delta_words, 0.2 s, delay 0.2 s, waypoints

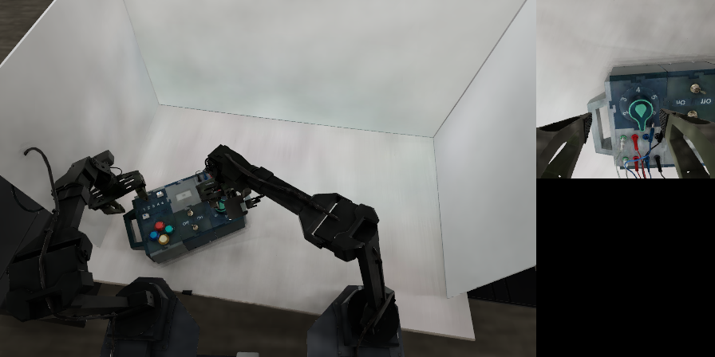R -104 787 390, 0 100 0, -93 0 -36, 67. L -382 800 384, 14 99 6, -89 15 -42, 67. Camera 995, 0 86 51, 100 -1 0

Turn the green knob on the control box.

R right 12 up 14 near 10 tipleft 1 open 1 L right 4 up 4 near 14 ccw 1 open 1
